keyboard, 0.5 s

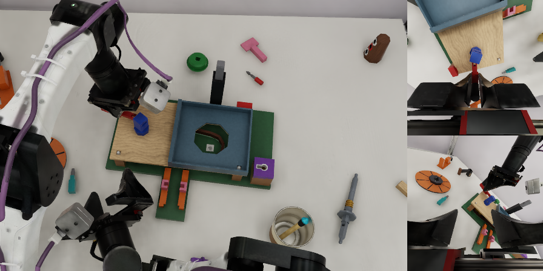R -146 760 265, -40 -1 92, 75 -58 32, 89. L -138 755 430, 32 94 -14, -36 -2 -93, 18. Camera 863, 4 90 44, 100 -4 0

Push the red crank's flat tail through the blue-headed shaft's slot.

R> z2 L> d1 w2 e2 x18
